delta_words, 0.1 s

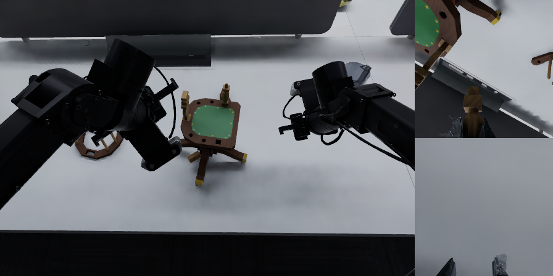R 221 603 410, -9 91 41, 98 0 21, 30. L -128 448 346, 8 81 58, -85 36 -40, 14. Camera 707, -2 84 54, 100 3 0

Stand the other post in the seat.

R open 1 L right 59 down 10 near 21 tipnear 2 cw 20 tipleft 16 close 14
